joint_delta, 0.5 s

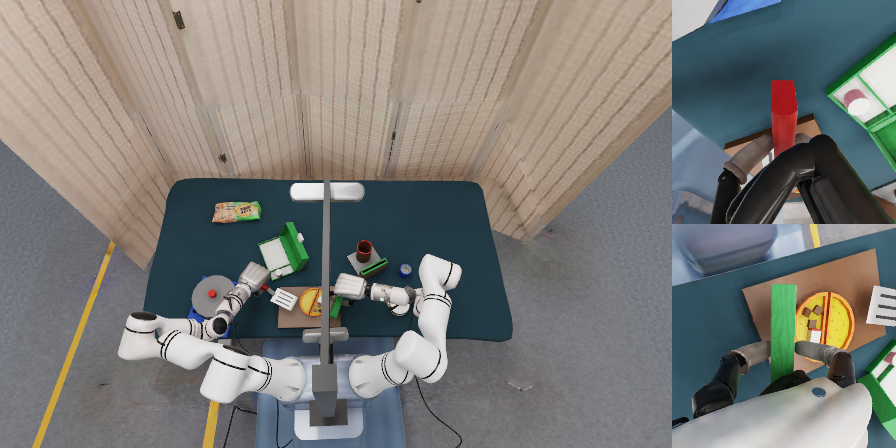R joints 65 -86 -25 -84 -94 74 0, 274 -45 86, -12 37 -92, 32 89 32, 21, tips 14 95 117, 4 118 149, -8 78 94, -25 81 77, -43 76 77. L joints -26 -69 -16 -114 54 44 63, 343 226 83, -14 -32 -94, 90 -45 2, 17, tips 17 96 114, 44 113 140, 34 76 79, 51 74 70, 61 80 51. Camera -149 -3 1396, 49 -3 -87, -5 -100 1

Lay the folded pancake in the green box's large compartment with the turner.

R500500500500500500500479t500500500i500500500 L425485502510397532573483t500500500i500500500
